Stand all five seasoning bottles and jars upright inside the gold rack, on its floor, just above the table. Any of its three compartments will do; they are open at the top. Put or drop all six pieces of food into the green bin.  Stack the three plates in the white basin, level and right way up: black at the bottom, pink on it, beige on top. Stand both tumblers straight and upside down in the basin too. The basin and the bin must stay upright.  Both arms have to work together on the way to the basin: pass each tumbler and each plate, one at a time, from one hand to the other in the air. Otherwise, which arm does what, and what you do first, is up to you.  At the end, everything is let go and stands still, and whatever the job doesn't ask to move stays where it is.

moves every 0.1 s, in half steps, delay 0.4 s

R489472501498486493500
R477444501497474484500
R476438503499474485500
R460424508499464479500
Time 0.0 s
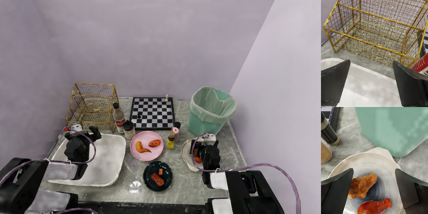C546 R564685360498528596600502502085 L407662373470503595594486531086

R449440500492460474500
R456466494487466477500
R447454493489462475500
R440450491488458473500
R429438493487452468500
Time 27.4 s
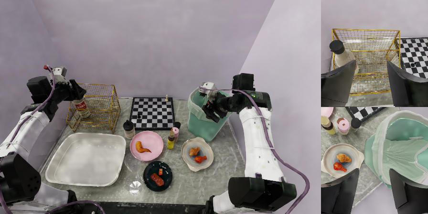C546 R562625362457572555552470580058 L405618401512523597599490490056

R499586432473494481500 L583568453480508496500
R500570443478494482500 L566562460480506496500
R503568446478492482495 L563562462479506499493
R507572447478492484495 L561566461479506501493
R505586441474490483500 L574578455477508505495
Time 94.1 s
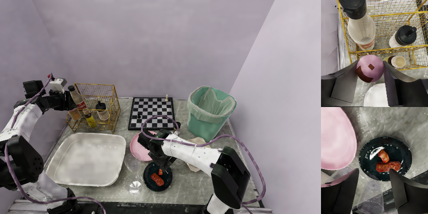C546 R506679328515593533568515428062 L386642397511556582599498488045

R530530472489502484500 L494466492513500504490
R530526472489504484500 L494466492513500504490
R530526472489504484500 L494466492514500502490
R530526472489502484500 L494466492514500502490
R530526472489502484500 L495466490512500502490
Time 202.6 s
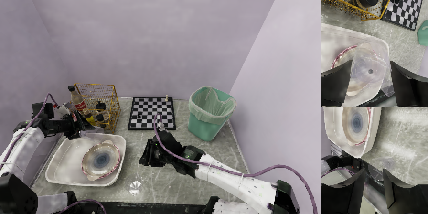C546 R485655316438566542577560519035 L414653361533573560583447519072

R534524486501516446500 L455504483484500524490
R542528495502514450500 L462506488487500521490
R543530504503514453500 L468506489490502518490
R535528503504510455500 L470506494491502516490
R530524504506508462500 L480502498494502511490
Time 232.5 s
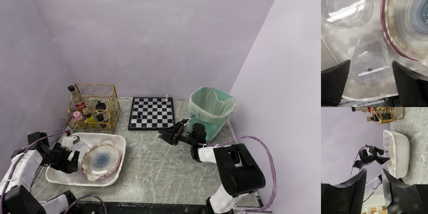C546 R505653357413504549498599488031 L398685327515591539594499466085

L497472501
L497434501
L497404501
L498390499
L506400487492498498500
L511408478487498496500
L508424482490500497500
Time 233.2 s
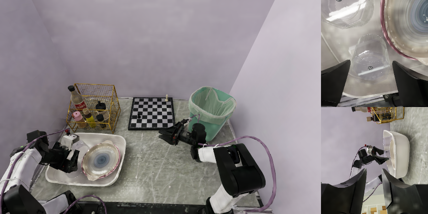C546 R505653357413504549498599488031 L397678329514591540594501466085

L504440487494500498500
L504470487492500498500
L506488489492500498500
L504494493494500498500
L501496498
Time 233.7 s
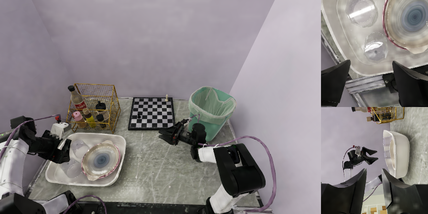C546 R505653357413504549498599488031 L397660330513590542594503466085

L500496500
L499496502
L499496502
L499496502
L499496502
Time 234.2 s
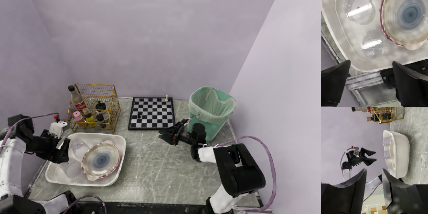C546 R505653357413504549498599488031 L398659328514591540594501466085

L497496501
L497496501
hold
hold
hold
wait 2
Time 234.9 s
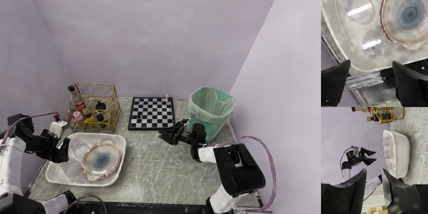C546 R505653357413504549498599488031 L397658328514591540594501466085

hold
hold
hold
hold
hold
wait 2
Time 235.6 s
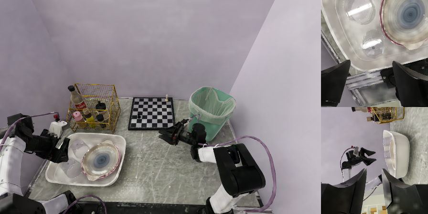C546 R505653357413504549498599488031 L397658328514591540594501466085

hold
hold
hold
hold
hold
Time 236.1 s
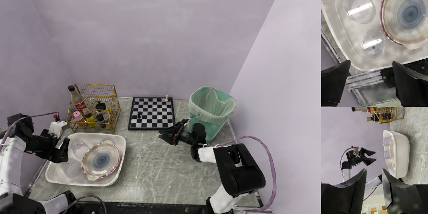C546 R505653357413504549498599488031 L397658328513591539594501466085

done
